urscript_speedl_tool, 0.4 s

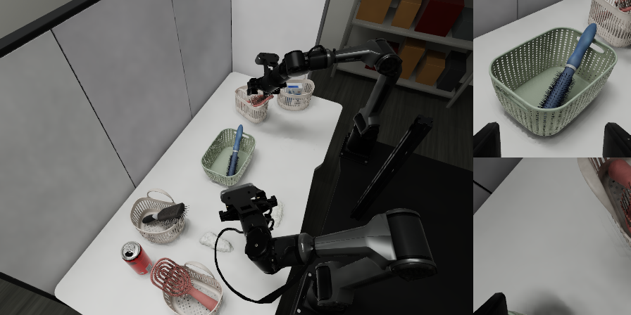R 75 656 812, -42 79 45, 90 28 34, 61. L 15 651 391, -20 37 91, 96 -11 25, 51. Camera 897, 0 79 61, 100 0 0

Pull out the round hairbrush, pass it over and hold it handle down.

speedl(in_tool([-0.106, -0.037, 0.055, -0.03, -0.30, 0.30]), a=5) # right
rq_move(149) # right
speedl(in_tool([0.000, 0.000, 0.000, 0.00, 0.00, 0.00]), a=5) # left
rq_move(122) # left
